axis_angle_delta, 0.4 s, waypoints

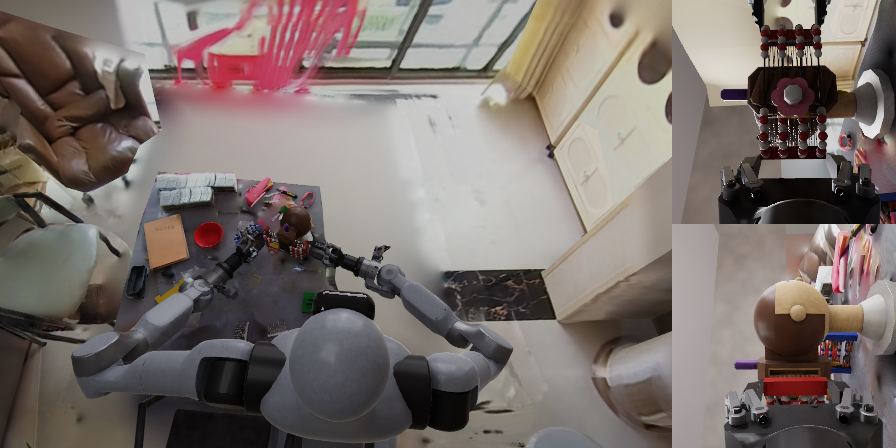R 473 128 134, 30 95 3, 2 3 -100, 71. L 511 280 138, 81 -59 0, 1 2 -100, 71. Camera -130 -1 1291, 52 3 -86, 8 -100 1

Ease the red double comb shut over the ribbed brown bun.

right position: 0.5 1.5 0.1; rotation: -0.82 0.50 0.27 0.2; gripper: 5.4
left position: -0.5 -1.5 -0.1; rotation: 0.63 -0.25 -0.73 0.3; gripper: 5.4
